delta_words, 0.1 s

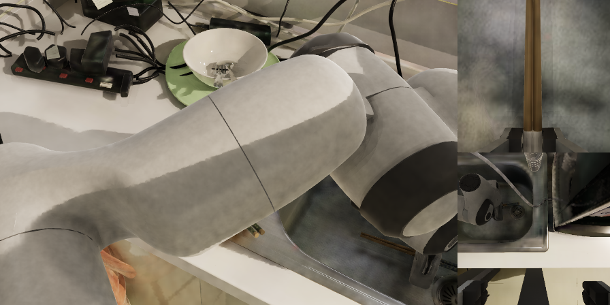R 451 379 259, 1 100 5, 86 1 -51, 78. L 384 899 554, 3 100 1, 41 -2 91, 14. Camera 733, 1 74 67, 100 -1 0

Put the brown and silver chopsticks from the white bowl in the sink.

L left 11 up 10 near 7 tipnear 1 cw 1 tipleft 2 close 5
